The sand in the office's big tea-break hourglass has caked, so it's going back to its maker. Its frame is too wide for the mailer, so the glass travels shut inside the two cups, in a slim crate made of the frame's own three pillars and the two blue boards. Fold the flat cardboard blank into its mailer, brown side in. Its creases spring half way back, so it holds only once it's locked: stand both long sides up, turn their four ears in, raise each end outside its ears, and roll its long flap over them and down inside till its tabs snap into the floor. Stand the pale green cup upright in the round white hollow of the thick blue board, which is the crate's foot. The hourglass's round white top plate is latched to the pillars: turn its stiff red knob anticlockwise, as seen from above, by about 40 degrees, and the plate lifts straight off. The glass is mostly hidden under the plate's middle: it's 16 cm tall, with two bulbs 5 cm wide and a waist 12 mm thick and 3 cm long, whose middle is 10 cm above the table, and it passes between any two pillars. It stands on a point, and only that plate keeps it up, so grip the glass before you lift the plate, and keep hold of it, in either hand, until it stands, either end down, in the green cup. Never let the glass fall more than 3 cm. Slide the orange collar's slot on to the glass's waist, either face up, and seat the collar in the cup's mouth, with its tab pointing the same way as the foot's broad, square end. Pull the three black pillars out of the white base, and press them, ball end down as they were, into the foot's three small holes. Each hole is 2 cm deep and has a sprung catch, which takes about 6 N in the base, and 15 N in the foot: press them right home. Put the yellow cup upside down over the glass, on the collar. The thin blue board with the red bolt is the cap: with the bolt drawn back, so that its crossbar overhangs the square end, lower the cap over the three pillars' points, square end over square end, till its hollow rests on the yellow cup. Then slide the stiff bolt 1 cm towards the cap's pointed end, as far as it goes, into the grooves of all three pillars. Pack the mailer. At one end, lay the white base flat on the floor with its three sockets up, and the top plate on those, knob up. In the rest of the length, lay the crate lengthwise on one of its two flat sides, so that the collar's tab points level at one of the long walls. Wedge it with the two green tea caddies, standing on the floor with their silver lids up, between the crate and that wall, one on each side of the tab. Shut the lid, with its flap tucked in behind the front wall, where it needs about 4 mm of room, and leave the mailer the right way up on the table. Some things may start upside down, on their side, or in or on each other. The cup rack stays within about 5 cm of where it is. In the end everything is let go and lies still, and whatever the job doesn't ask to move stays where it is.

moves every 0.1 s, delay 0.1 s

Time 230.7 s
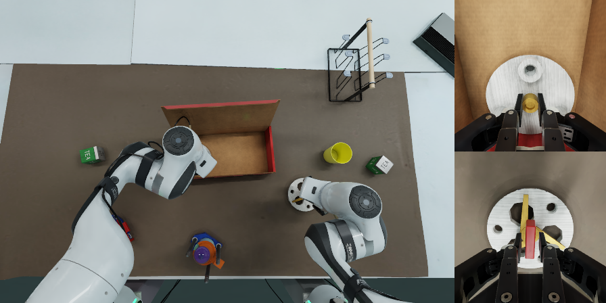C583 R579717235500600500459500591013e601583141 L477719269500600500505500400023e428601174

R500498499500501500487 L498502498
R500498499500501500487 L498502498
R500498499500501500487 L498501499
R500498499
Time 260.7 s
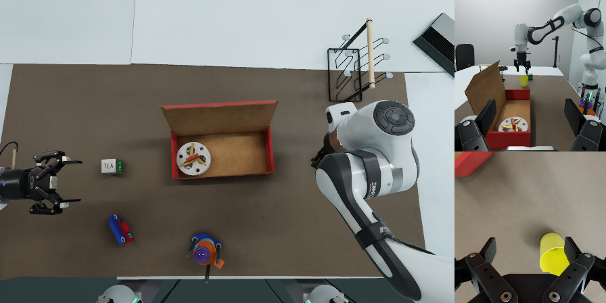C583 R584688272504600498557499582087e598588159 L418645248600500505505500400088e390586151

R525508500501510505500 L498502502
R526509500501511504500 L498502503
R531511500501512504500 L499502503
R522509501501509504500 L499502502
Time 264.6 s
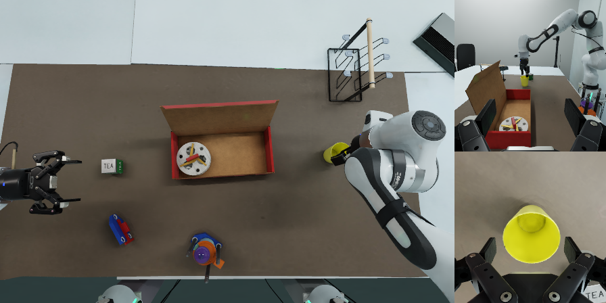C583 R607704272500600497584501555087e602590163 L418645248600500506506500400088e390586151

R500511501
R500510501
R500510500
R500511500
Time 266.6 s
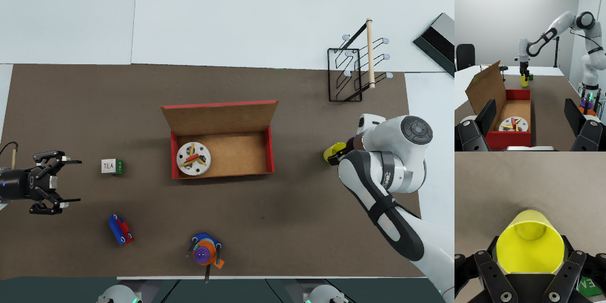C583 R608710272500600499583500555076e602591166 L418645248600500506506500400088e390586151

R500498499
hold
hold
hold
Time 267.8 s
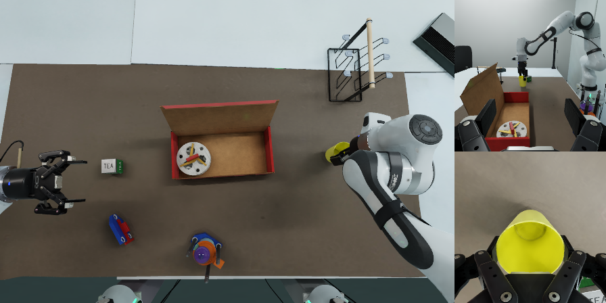C583 R607703271499600499583501555076e602589162 L424644247600499503503501400088e392585149

R480461495495503512490 L544487486499497501500
R485470498496502509490 L535490487498497501500
R481472497496502510490 L536490487498496501500
R475474496496503511490 L538491487498496501500
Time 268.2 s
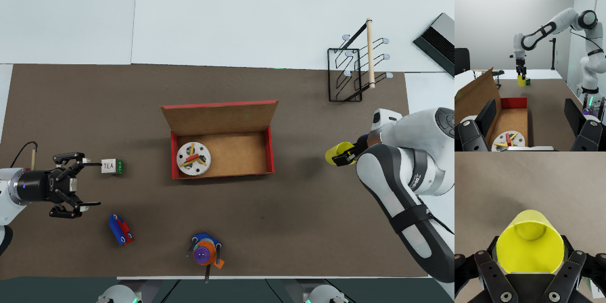C583 R602693269488599496584512552076e603588158 L435640245600499503503502400088e394584143

R468472493495503513490 L544491488498496501500
R476478496496502509490 L534494489497497501500
R475477495496502510490 L536494489497497501500
R471477494496503511490 L537494490497497501500
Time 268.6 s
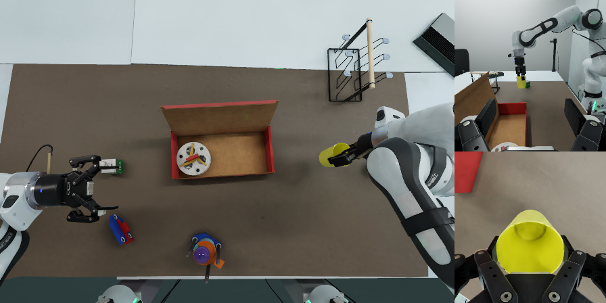C583 R593686267477597493584523549076e603587156 L446638243600499503503502400088e396583137

R466474492495504513490 L543494491498497501500
R475479494496503510490 L533496492498498501500
R474478493495503510490 L531497492498498501500
R470477492495504511490 L529497494497497501500
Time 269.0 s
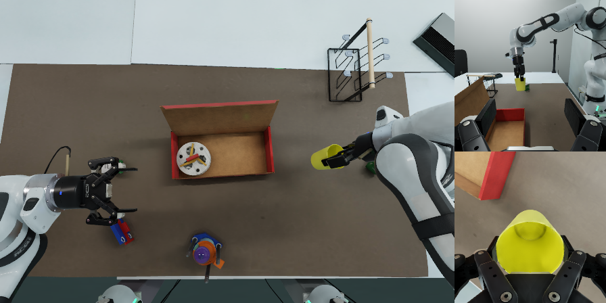C583 R584679264465593490581535546076e603587155 L458636242600499503503502400088e397583134

R465475491494505513490 L532498495497497501500
R461473491494506513490 L531498495498497501500
R460472490493506513490 L528499495498497501500
R460472490493506513490 L523499495498497501500
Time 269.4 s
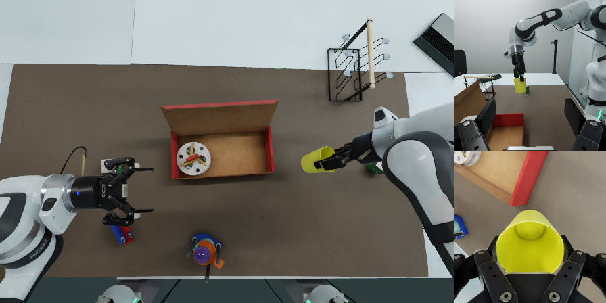C583 R572672261452587488577549542076e603586153 L467636242600499503503502400088e398583133

R459473489493506514490 L514499495498497501500
R459474489493506514490 L506499495498497501500
R459475488492506514490 L501499495498497501500
R459476487492506513490 L499499495498497501500
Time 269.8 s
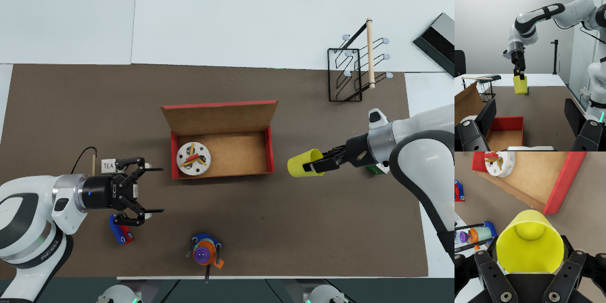C583 R560664258438577486569562537076e602585151 L471636242600499504504502400088e399583132

R458477486492506513490 L500499495
R458478485492506513490 L500499495
R457478484492506513490 L500499497
R456479484492506514490
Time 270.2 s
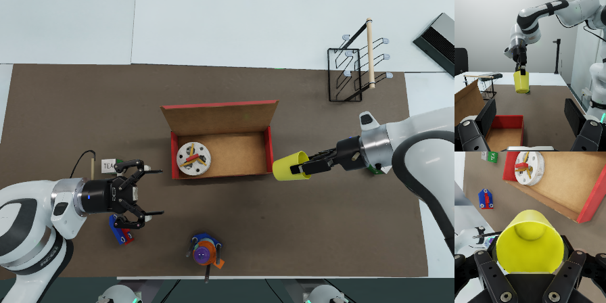C583 R547657256427567485561574530076e602585150 L471636241600500506506500400088e399583129

R457479484492506514490 L499500502
R457479484492505514490 L499501503
R457480485492506513490 L499501503
R457480485492506513490 L500501502
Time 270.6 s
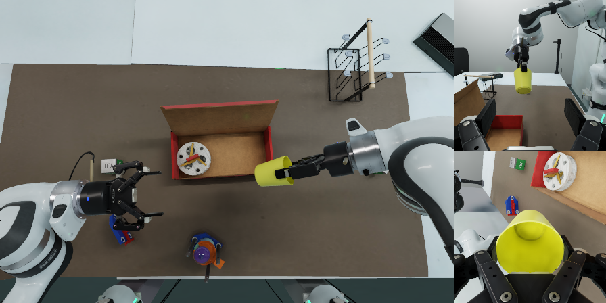C583 R534651252417553484549584524076e601584147 L471635241600500507507500400088e398583128

R456481486492506513490 L501501502
R456482487492506513490 L501501502
R456482488492506513490 L501501502
R455483489492506513490 L500501502
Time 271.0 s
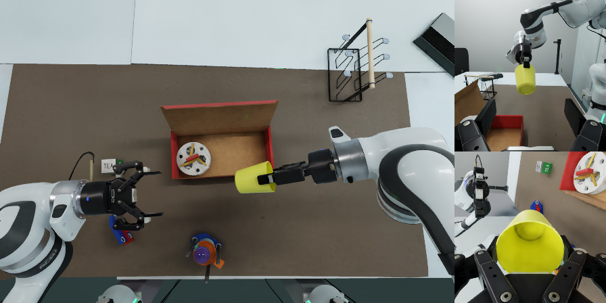C583 R520644248409538484536592518076e600584145 L471635240600500507507500400088e398583128

R455484490492507513490 L500501502
R456485490492506512490 L500501502
R470490493494505508490 L500501502
R473492494494505508490 L500501502
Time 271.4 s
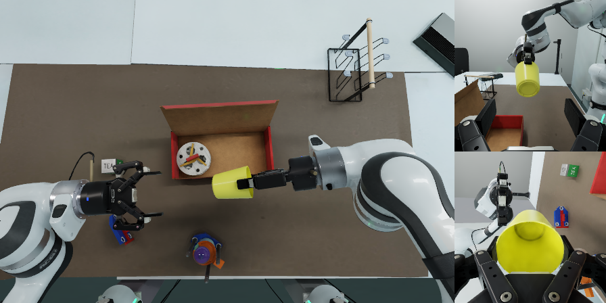C583 R507640245404525486524597511076e599584144 L471635240600500507507500400088e398583128

R476491496494505509490 L500501502
R476492496495505510490 L500501502
R477494496496504509490 L500500502
R482497497497503506490
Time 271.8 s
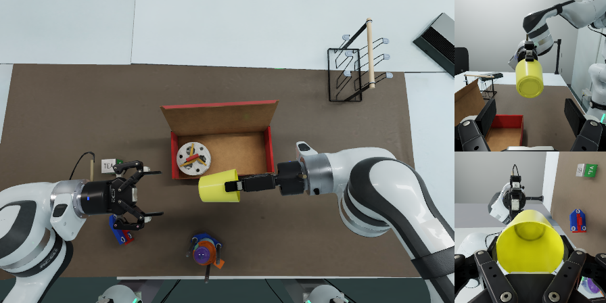C583 R500637243402515489514599505076e598584144 L471636241600500507507500400088e398583129

R485498499497503506490
R486498501497503506490
R487499501497503507490
R486500501497503507490
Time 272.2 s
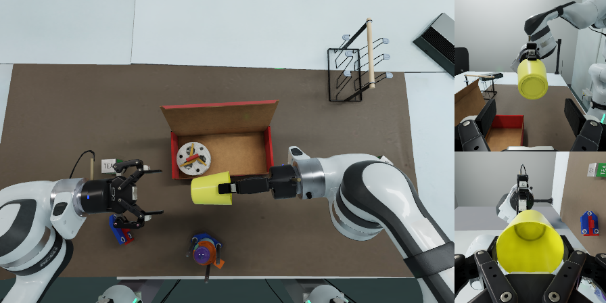C583 R497636242401508491508600502076e598584144 L471636241600500506506500400088e398583129

R486501501497503507490
R485501502497502507490
R487502503498501505490
R490502504498501503490
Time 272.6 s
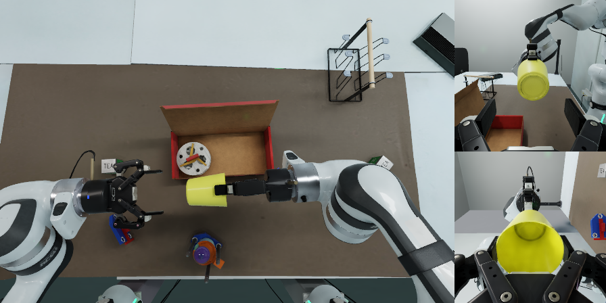C583 R494636241400502493502600500076e597584144 L471635241600499506506500400088e398583129

R492502504
R493502505
R494502504
R494502504
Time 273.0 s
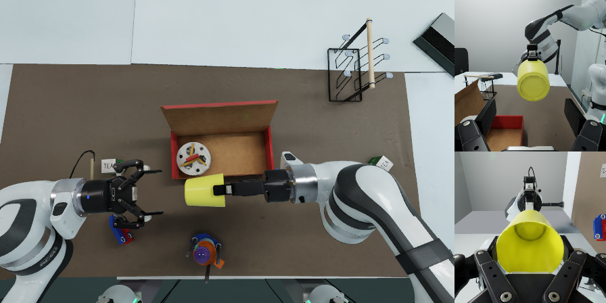C583 R494635242400501494501600500076e597584144 L471635241600499506506500400088e398583129

R494503504
R496502505
R498501505
R500499505
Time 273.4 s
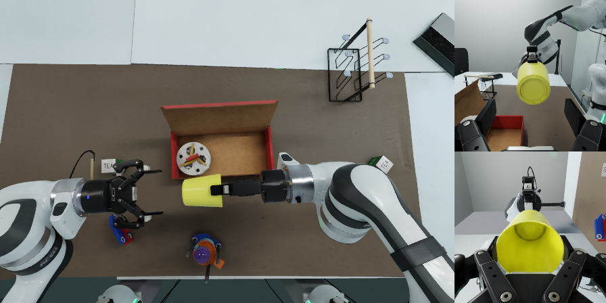C583 R492637242400500494500600498076e597584145 L471635241600499506506500400088e398583129

R500498504
R500498502
hold
hold
